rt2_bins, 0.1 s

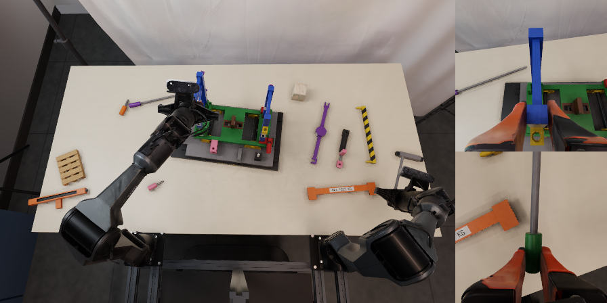R 154 -498 96, 19 -12 -97, -37 -93 4, 16. L 395 121 273, 70 -8 -71, -13 -99 -2, 18. Camera 2 -3 980, 33 3 -94, 2 -100 -3

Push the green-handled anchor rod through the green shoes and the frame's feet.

0 136 142 138 125 125 129 255 128 128 128 128 128 128 255
